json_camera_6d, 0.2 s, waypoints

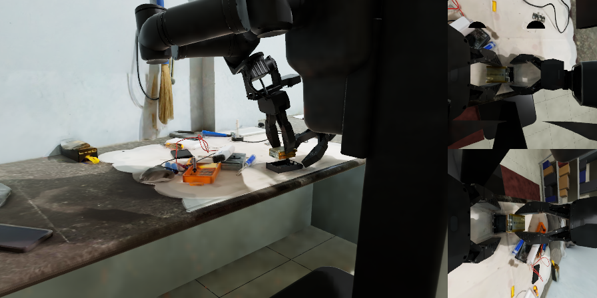R 216 39 1164, -66 72 -21, -50 -22 84, 84. L 176 -4 1128, 24 89 38, 50 22 -84, 51. Camera 351, 0 -97 -25
{"right": {"position": [0.216, 0.039, 1.164], "rotation": [-0.558, -0.656, -0.508, -0.503, -0.219, 0.836], "gripper": 0.084}, "left": {"position": [0.176, -0.004, 1.128], "rotation": [0.833, -0.390, 0.392, 0.499, 0.223, -0.838], "gripper": 0.051}}

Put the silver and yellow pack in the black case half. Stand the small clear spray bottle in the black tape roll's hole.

{"right": {"position": [0.216, 0.039, 1.164], "rotation": [-0.558, -0.656, -0.508, -0.503, -0.219, 0.836], "gripper": 0.084}, "left": {"position": [0.177, 0.002, 1.132], "rotation": [0.836, -0.379, 0.397, 0.499, 0.222, -0.838], "gripper": 0.008}}
